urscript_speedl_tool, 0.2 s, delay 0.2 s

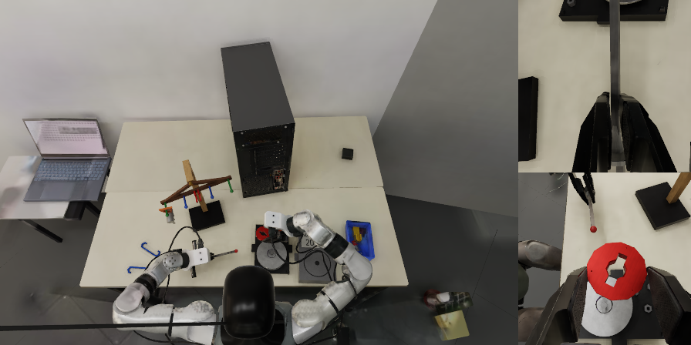R -3 939 355, -74 67 5, 5 -1 100, 46. L -196 1056 315, 64 70 32, 19 26 -95, 7. Camera 1147, -2 85 53, 100 3 0

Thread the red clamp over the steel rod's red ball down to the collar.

speedl(in_tool([0.066, 0.007, -0.040, -0.12, -0.02, 0.14]), a=5) # right
rq_move(252) # right
speedl(in_tool([0.021, -0.011, 0.010, 0.19, 0.17, -0.05]), a=5) # left
rq_move(255) # left
